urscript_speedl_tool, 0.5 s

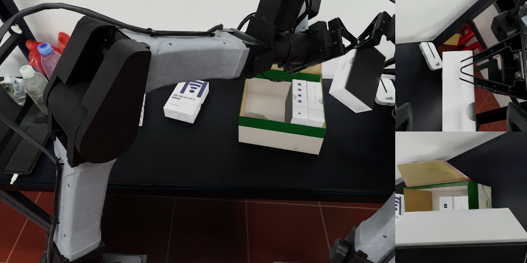R 358 352 479, -40 78 49, 81 55 -21, 85. L 264 320 462, 89 29 35, 44 -74 -51, 79. Camera 555, -3 78 62, 100 3 0

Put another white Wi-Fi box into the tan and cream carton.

speedl(in_tool([0.001, 0.000, 0.001, 0.00, 0.00, 0.01]), a=5) # right
rq_move(141) # right
speedl(in_tool([0.003, 0.000, -0.002, 0.00, 0.00, 0.01]), a=5) # left
rq_move(47) # left
